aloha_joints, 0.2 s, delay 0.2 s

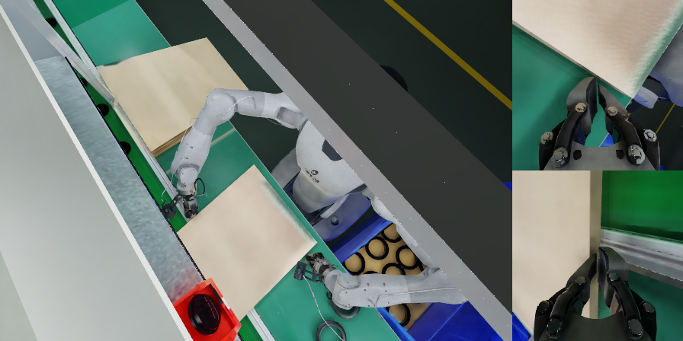R joints -159 55 117 -72 68 -11 28, 582 -223 23, 42 51 -75, 9 -85 -53, 0. L joints 21 -8 8 -115 -8 -27 -48, 279 238 21, -5 -60 -79, -67 -57 48, 0. Camera 462 89 1239, -19 -24 -95, -78 63 0
[0.365, -0.134, 0.136, -1.998, -0.134, -0.471, -0.836, 0.00, -2.780, 0.953, 2.044, -1.253, 1.180, -0.199, 0.487, 0.00]

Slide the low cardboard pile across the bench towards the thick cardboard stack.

[0.376, -0.119, 0.143, -2.040, -0.118, -0.460, -0.817, 0.00, -2.780, 0.991, 2.019, -1.225, 1.186, -0.224, 0.479, 0.00]
